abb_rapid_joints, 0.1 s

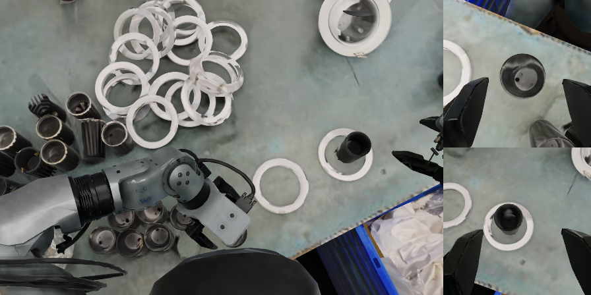R joints 10 -79 -29 -4 46 33 59, 256 -297 180, 54 44 -72, 62 -78 -1, 66. L joints -92 52 -94 -16 -35 9 -58, 156 4 103, -45 -40 -80, -67 74 1, 64. Camera 115 16 738, 27 -3 -96, -10 -99 0
T_ROB_R: MoveAbsJ [9.5,-78.6,-28.9,-3.9,46.1,32.9,58.5], vmax, fine, tool0;
T_ROB_R: g_MoveTo 65.8;
T_ROB_L: MoveAbsJ [-92.4,51.8,-93.9,-16.3,-35.0,9.2,-58.0], vmax, fine, tool0;
T_ROB_L: g_MoveTo 64.4;

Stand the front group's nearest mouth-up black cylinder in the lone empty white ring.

T_ROB_R: g_MoveTo 66.4;
T_ROB_L: MoveAbsJ [-91.6,50.8,-94.4,-15.9,-34.2,9.4,-56.8], vmax, fine, tool0;
T_ROB_L: g_MoveTo 64.5;
